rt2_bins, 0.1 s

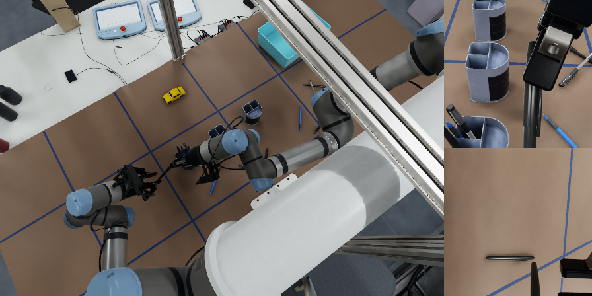R 384 328 307, 35 66 -66, 1 70 71, 8. L 390 414 271, -1 -71 -71, -100 2 0, 33. Camera 61 329 1361, 25 -17 -95, -56 -83 0

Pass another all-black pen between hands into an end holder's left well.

0 128 128 128 128 128 128 254 128 128 128 128 128 128 162
